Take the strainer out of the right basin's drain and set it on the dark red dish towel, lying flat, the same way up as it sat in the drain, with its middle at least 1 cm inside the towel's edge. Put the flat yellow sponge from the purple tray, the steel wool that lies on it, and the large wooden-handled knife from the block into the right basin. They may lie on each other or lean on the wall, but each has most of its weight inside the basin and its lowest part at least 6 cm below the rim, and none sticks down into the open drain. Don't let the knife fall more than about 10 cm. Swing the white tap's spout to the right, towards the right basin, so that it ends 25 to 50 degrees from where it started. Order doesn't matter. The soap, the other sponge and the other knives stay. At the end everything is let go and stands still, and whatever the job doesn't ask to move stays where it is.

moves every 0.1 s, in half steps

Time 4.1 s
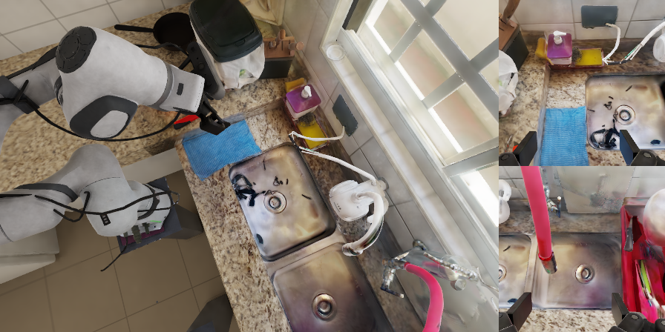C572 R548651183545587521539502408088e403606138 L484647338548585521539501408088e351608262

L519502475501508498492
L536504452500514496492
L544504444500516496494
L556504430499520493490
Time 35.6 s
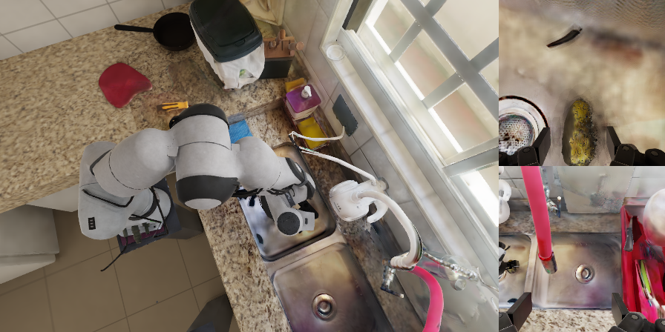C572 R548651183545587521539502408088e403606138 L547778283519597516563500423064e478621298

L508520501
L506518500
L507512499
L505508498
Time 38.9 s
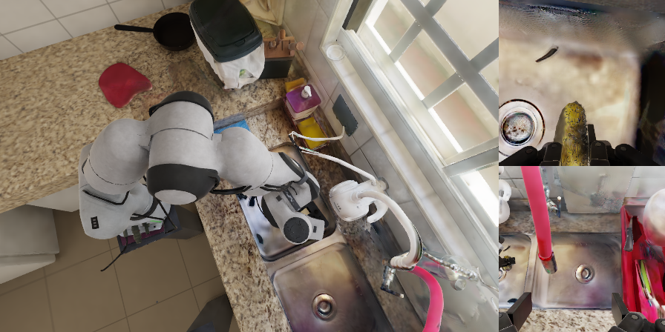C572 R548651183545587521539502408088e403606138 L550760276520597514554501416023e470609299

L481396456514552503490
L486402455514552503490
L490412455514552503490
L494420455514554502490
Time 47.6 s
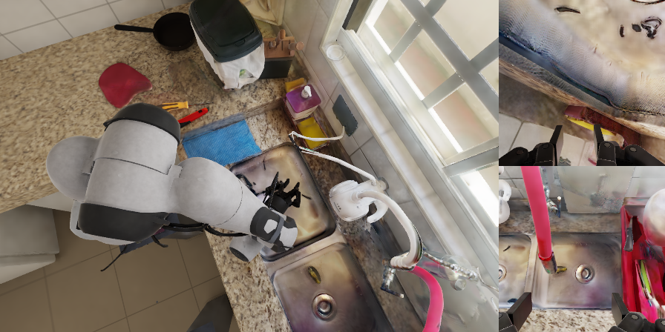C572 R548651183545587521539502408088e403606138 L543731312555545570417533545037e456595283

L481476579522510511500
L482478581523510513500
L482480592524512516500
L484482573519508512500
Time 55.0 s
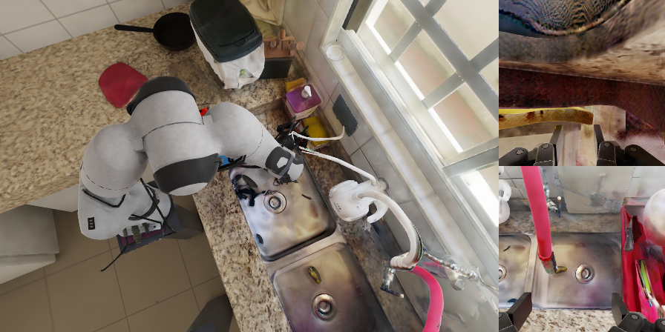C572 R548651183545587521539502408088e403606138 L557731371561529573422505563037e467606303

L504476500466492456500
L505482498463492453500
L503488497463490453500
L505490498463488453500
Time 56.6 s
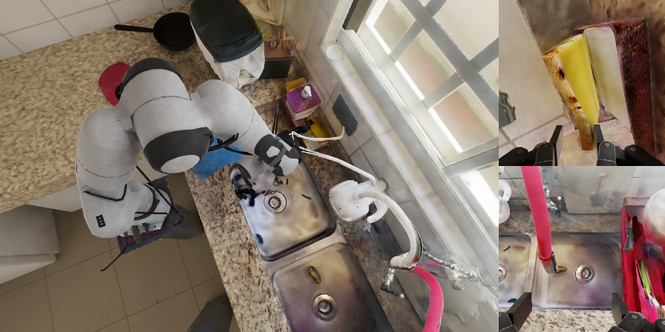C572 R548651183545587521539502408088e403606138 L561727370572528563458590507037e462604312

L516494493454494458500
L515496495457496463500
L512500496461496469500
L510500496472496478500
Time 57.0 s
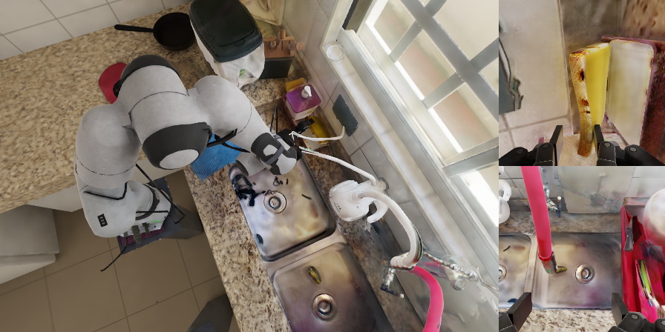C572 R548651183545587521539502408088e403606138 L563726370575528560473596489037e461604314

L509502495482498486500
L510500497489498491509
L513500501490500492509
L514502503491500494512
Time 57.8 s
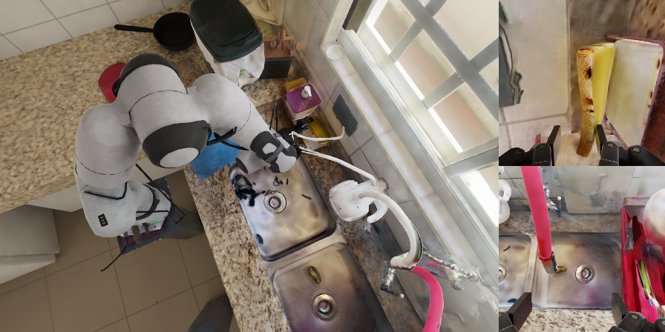C572 R548651183545587521539502408088e403606138 L563727371575529559475596485042e461604314

L513530494492500499492
L515534495492500499492
L514536497492500499494
L514534497493500497500
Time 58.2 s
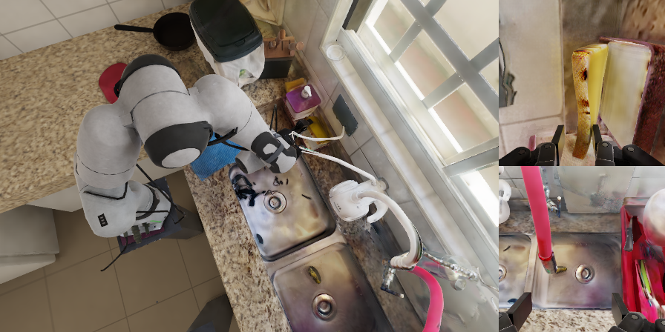C572 R548651183545587521539502408088e403606138 L562729370575531558474595484034e461604314

L515528500493500497500
L515522500493500497500e526520484
L517518500495500496500e524518484
L518516499495500496500
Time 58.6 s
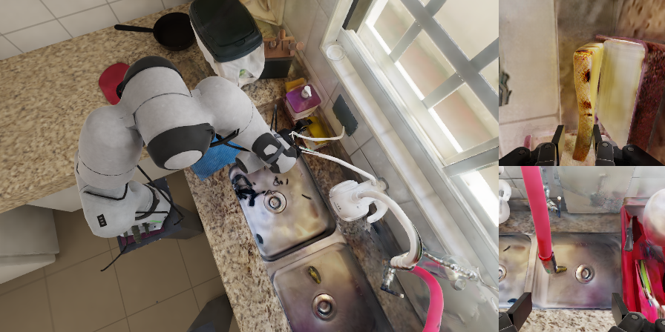C572 R548651183545587521539502408088e403606138 L562730371575531558474595483034e462605313

L517516496495500496500
L514516497495500496500
L509514499
L506508502
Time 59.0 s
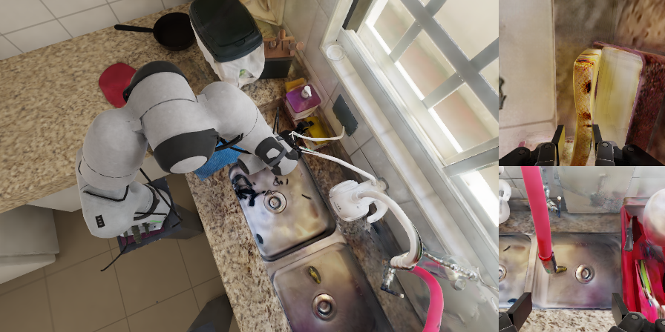C572 R548651183545587521539502408088e403606138 L564732370576531558475595481034e464607312

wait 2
L497494501
L498496499
L496496499
L496496499
L496496499
L496496499
L496496499
L496496499
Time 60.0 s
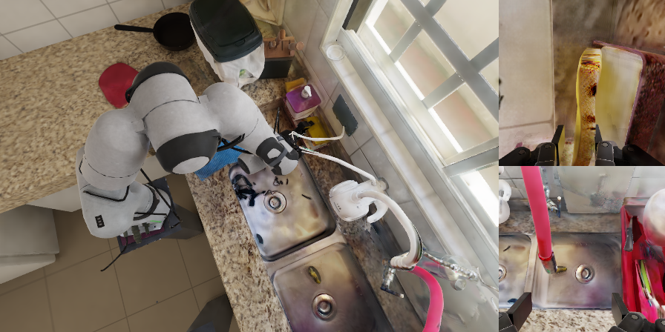C572 R548651183545587521539502408088e403606138 L564733370576531558476595481034e465608312

L496496499500500500466
L496496499500500500466
L496496499500500500468
L496496499500500500478
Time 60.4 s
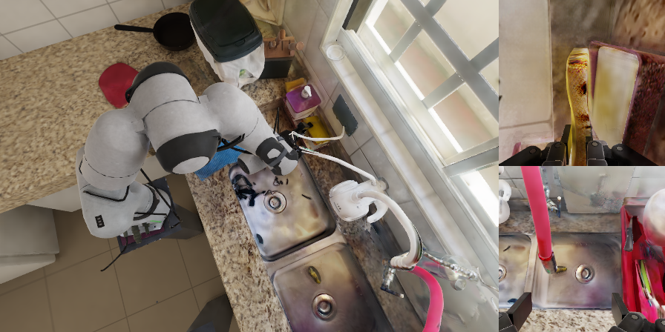C572 R548651183545587521539502408088e403606138 L564733370576531557475595481018e465608312

L500492500500498500482
L500494500500498500482
L498496499500498500482
hold
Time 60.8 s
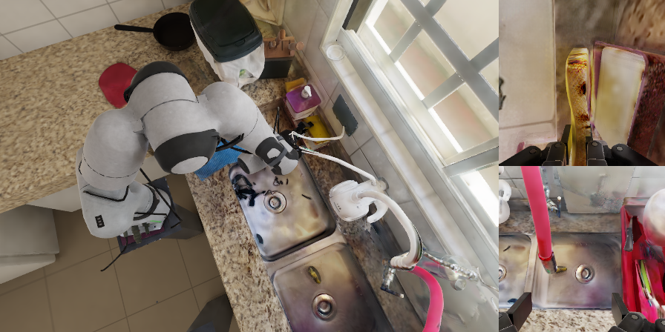C572 R548651183545587521539502408088e403606138 L564732370576531557476595481018e465607312

hold
hold
hold
L493492497
L487480495
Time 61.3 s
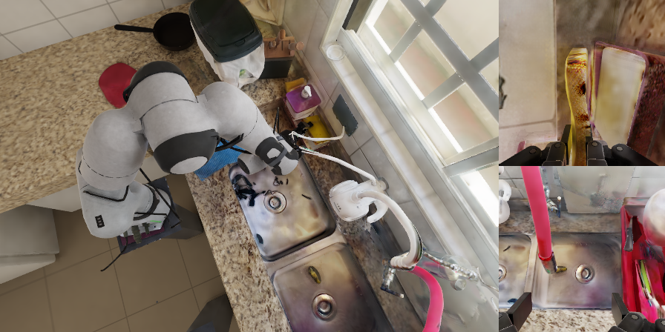C572 R548651183545587521539502408088e403606138 L564731370575531558476595480018e464606312

L481470493
L478464489
L473462483
L468464478
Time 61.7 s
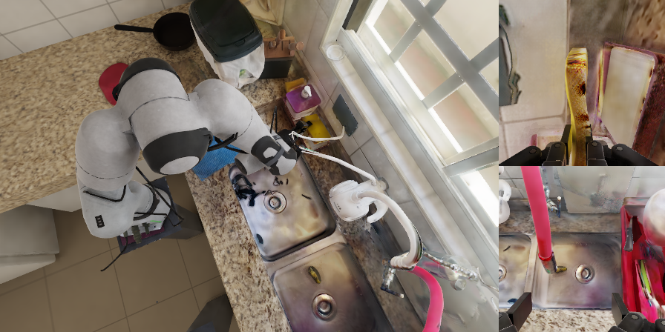C572 R548651183545587521539502408088e403606138 L561727369575531558477595480017e461603311

L466472473
L466478473
L469484475
L474486479
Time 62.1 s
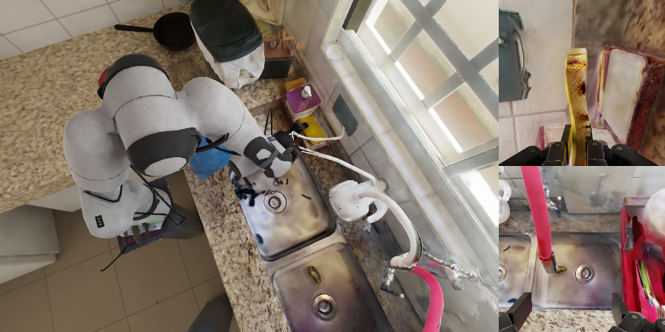C572 R548651183545587521539502408088e403606138 L557724365575532558476595479017e457599309

L480488481
L484488485
L486488486506502500490
L488486487506502500490
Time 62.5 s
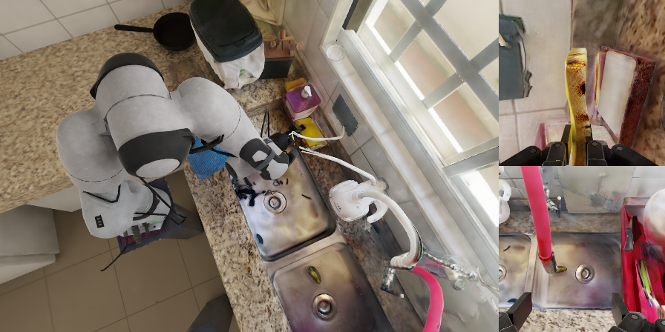C572 R548651183545587521539502408088e403606138 L554724363575533557475594478017e455597308

L489486489507500499490e495492481
L494488493507500499490e499494482
L499488497507500499490
L502490501505500498490
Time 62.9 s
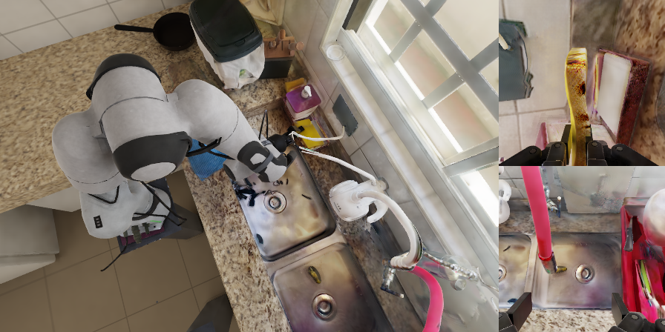C572 R548651183545587521539502408088e403606138 L553723361575533557474594479017e454596306

L502492505505500498490
L501492507505500498490
L500494504
hold
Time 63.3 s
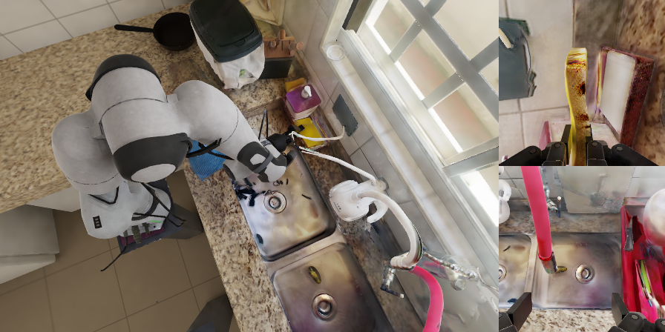C572 R548651183545587521539502408088e403606138 L553722362575532558475595480017e454596306

hold
hold
hold
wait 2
L487502473499502502490
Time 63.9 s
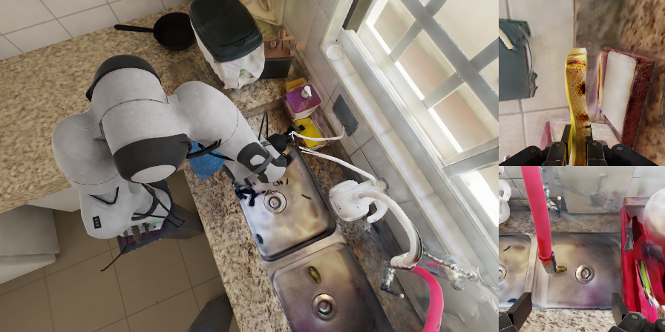C572 R548651183545587521539502408088e403606138 L553722362575531558475595481017e454596305

L473500448499504504490
L470498441
L464494428499506504490
L459490421499506504490
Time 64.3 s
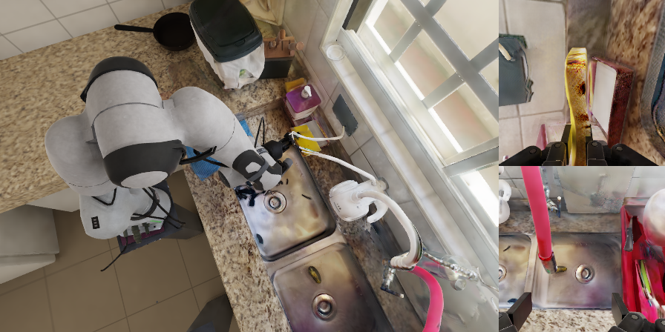C572 R548651183545587521539502408088e403606138 L548723353576534556473594480017e452594303

L454490415499508504490
L464488434499506502490
L467486431499506502490
L470488425499506504490
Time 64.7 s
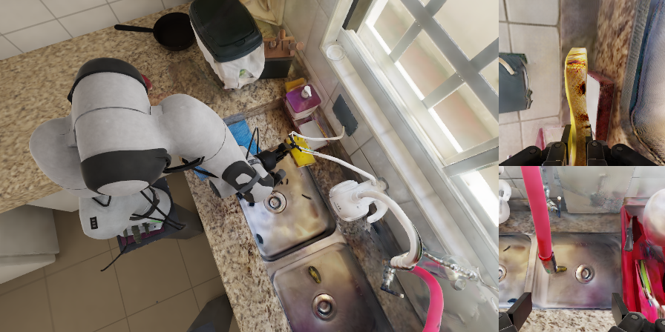C572 R548651183545587521539502408088e403606138 L543723343577536553471593479017e448590299

L469490412499508504490
L476490430499506504490
L485488425499508504490
L491488421500508504490
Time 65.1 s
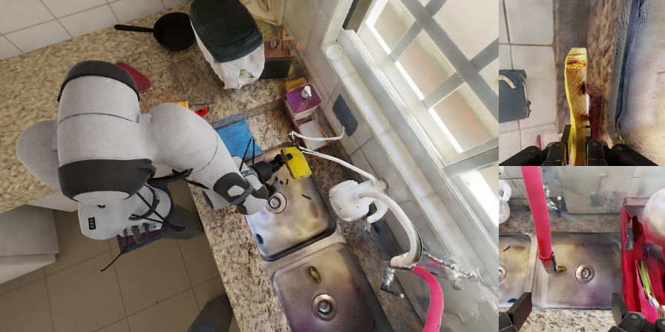C572 R548651183545587521539502408088e403606138 L539723331578538550468592479017e445588296

L495490410500508506490
L498492426499508504490
L505494422498508506490
L512496421497508507490
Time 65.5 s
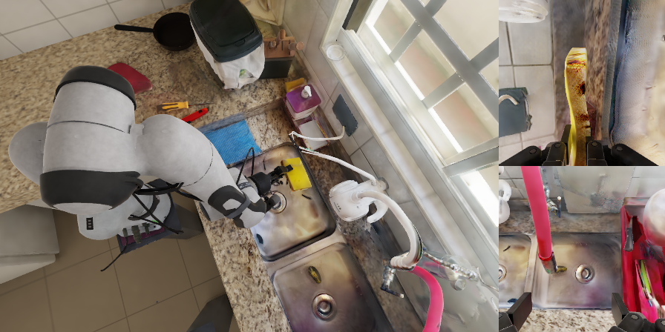C572 R548651183545587521539502408088e403606138 L539722320579539548466592480017e443587292

L517498410496508509490
L517500425497508507490
L523500421496510509490
L529502417496510509490
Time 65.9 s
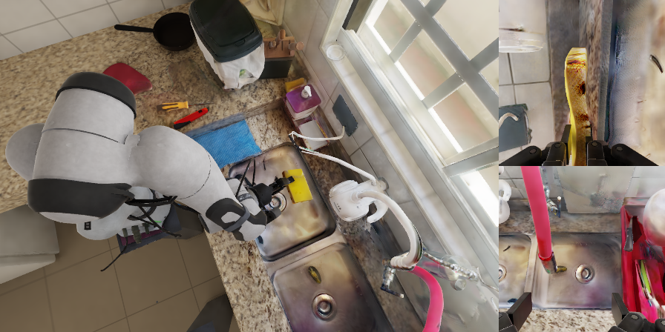C572 R548651183545587521539502408088e403606138 L540722309579541545463591482017e442587289

L535502406494510510490
L533502423494508509490
L533504418494508510490
L534506415496508511490
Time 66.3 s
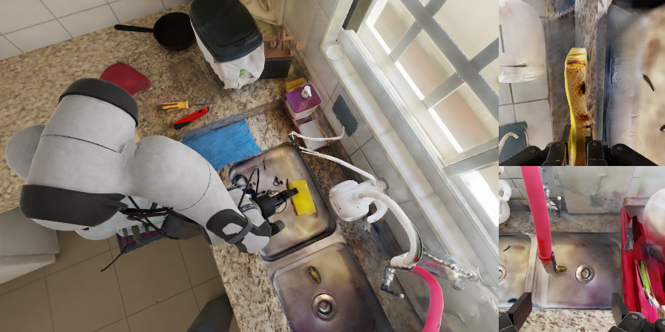C572 R548651183545587521539502408088e403606138 L542722298579544542460590482017e442586287

L537508403495510513490
L535510419494508510490
L538514416494508510490
L541520415495508513490
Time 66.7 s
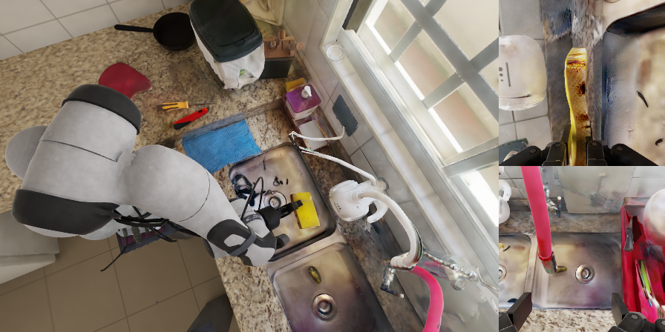C572 R548651183545587521539502408088e403606138 L545720288580546539457589482017e442587285

L545522404494508515490
L541522419495508513490
L547524415495508513490
L550528414495506513490
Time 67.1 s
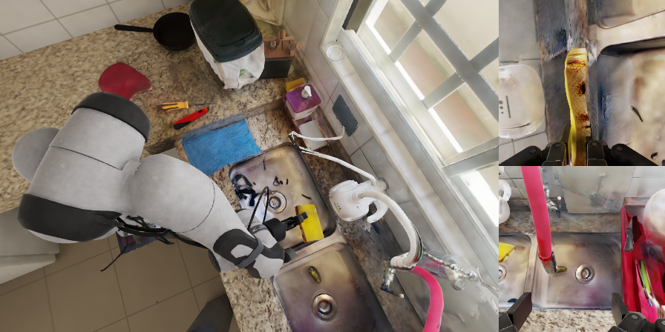C572 R548651183545587521539502408088e403606138 L549721276578550537453586483017e444588283

L556530404494506515490
L550528419495506513490
L552530418494506515490
L558532415493506517490
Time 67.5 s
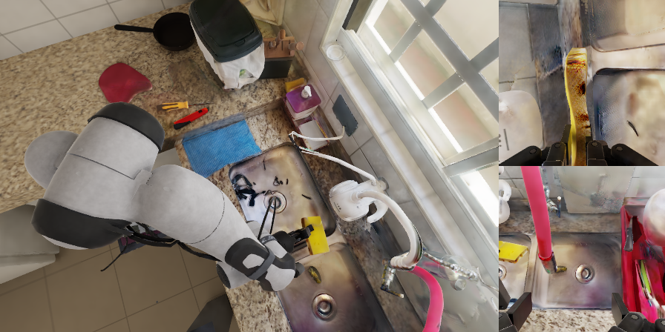C572 R548651183545587521539502408088e403606138 L554722266576554535448584484017e449591280

L565532408493504517490
L559530422494504515490
L563532420494504515490
L565536418495504517490
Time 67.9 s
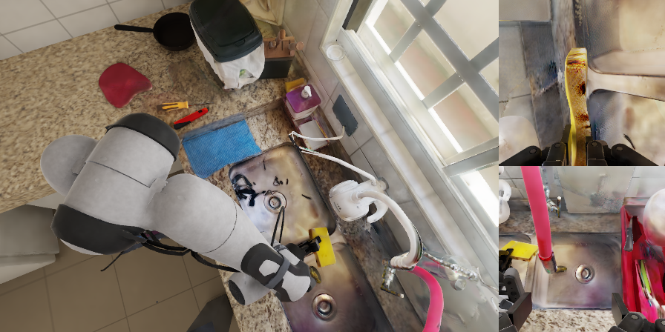C572 R548651183545587521539502408088e403606138 L560724257573558535443581484017e454594278

L573538411495504517490
L563534424494504515490
L567540424492504514490
L570544422494504515490
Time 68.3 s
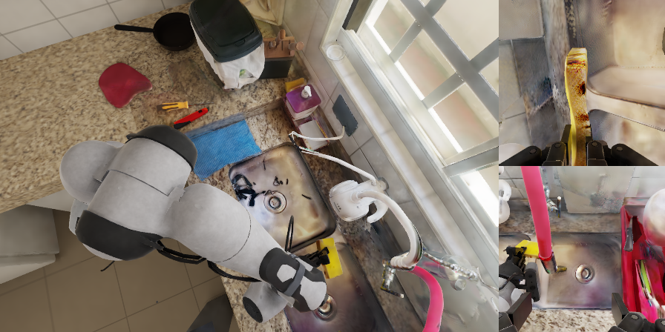C572 R548651183545587521539502408088e403606138 L566727248569563535438577484017e460599276

L577548415493504517490
L566540427493504512490
L565558440494504510490
L565576451494504509490
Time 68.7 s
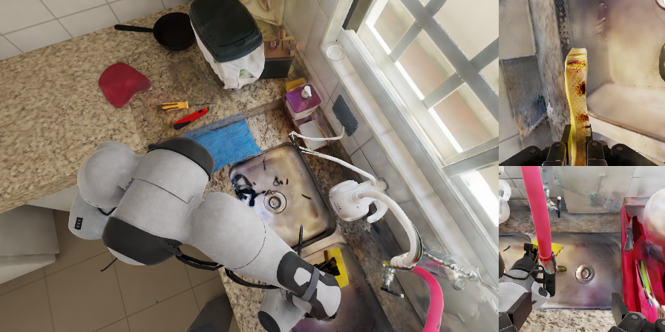C572 R548651183545587521539502408088e403606138 L573731240566567534434574484017e466606274

L561578460494502509490
L558592469495502507490
L556600479496500505490
L552592484
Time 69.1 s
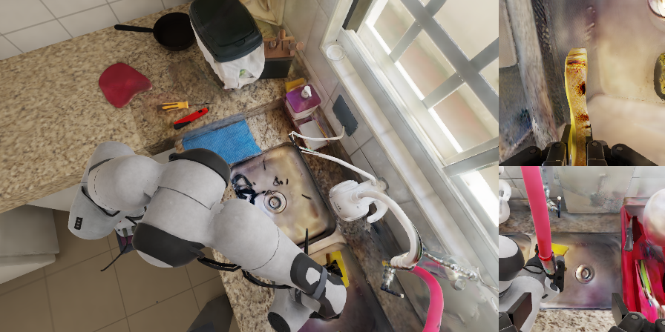C572 R548651183545587521539502408088e403606138 L577741237564569534432571484017e472614273

L552594489
L554592489
L553586491497504497490
L551580490495504496490
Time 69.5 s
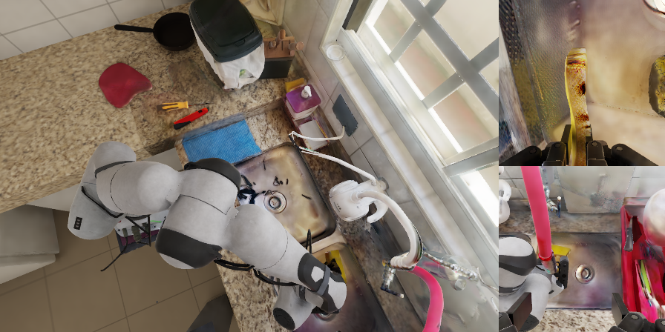C572 R548651183545587521539502408088e403606138 L580755238562570535430570484017e478625271

L548570489493502495490
L542558487493502495490
L538548485493502495490
L532540485492502493490
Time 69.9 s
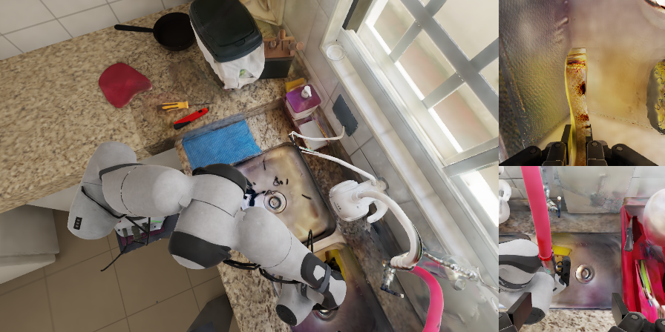C572 R548651183545587521539502408088e403606138 L582762238562570535430570485017e481632270

L530536484492502493490
L527528487491502494490
L525526486493502495490
L524526488493502495490e508532490
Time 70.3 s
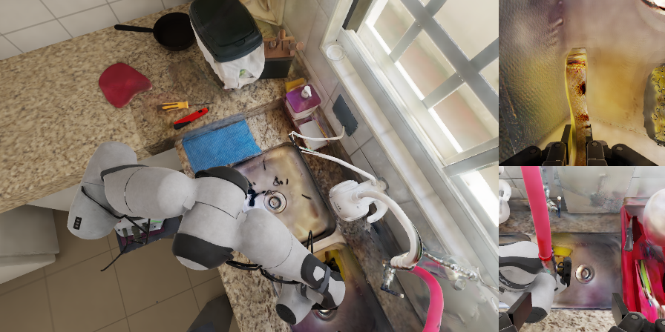C572 R548651183545587521539502408088e403606138 L583765238562570535430570485017e481634270

L524528488493502495490
L522530487491502494490
L522526487491502496490
L522522487491502496490
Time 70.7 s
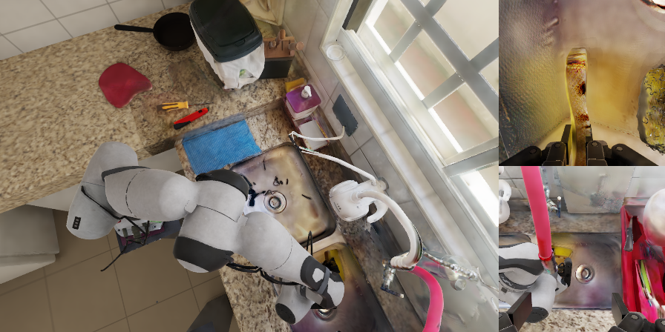C572 R548651183545587521539502408088e403606138 L583767238563570535430570486017e482636268

L522516487491502496490
L522514487491502496490
L522514487491502496490
L520514489491502496490
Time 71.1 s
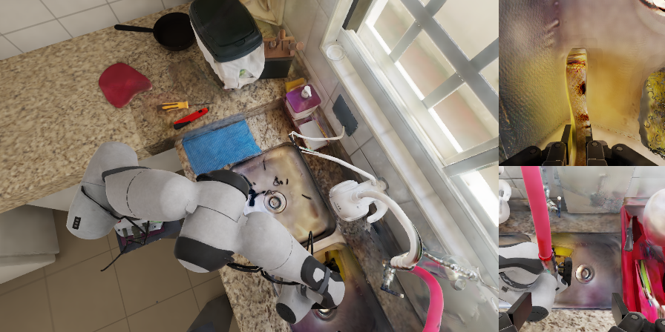C572 R548651183545587521539502408088e403606138 L584768238563570534431570485017e482637268

L518514492493502497490
L513510494
L509508495
L508506497
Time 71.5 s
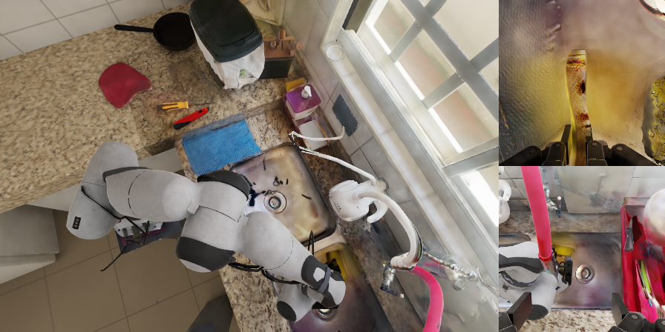C572 R548651183545587521539502408088e403606138 L585768237564570533431571484017e482638268

L508506497
L505504498
L504504500
L504504501
L504504501
L504504501
L501504503
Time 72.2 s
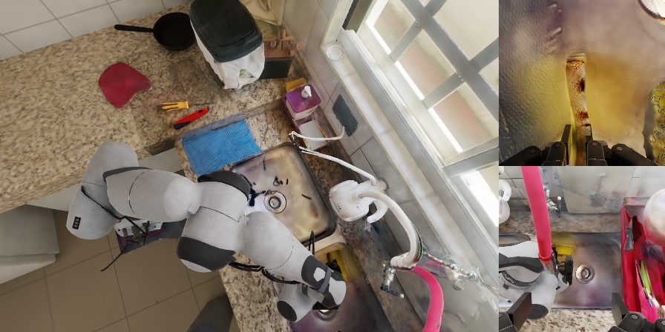C572 R548651183545587521539502408088e403606138 L586769236564570532431571483017e482638268

L501504503
L500504504
L500504504
L500502504
L500502504
L496502505500498500514
L492502503500498500513
L481504499499498504519
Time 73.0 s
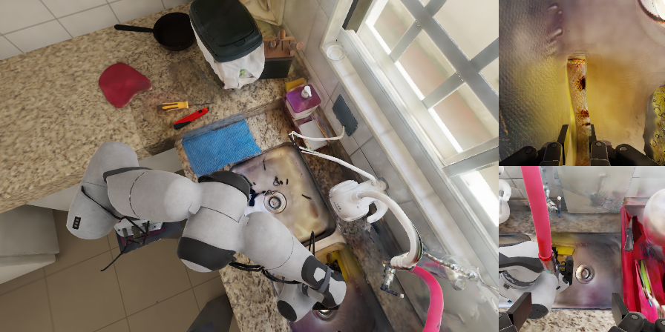C572 R548651183545587521539502408088e403606138 L586769236564570531431571483028e483639268

L473504493494496509513
L465498486488496513512
L457492483485494516508
L447478481481490520505
